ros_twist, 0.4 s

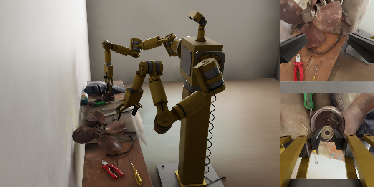R 530 -493 87, -1 -1 -100, 39 -92 0, 29. L 445 285 198, 22 -42 -88, -89 -46 0, 91. Camera 522 1772 886, -10 -93 -34, -99 11 0

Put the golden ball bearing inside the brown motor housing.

right_twist: {linear: {x: 0.048, y: 0.023, z: -0.098}, angular: {x: 0.00, y: 0.00, z: 0.00}}
right_gripper: {position: 0.000}
left_twist: {linear: {x: 0.000, y: 0.000, z: 0.000}, angular: {x: 0.00, y: 0.00, z: 0.00}}
left_gripper: {position: 0.091}
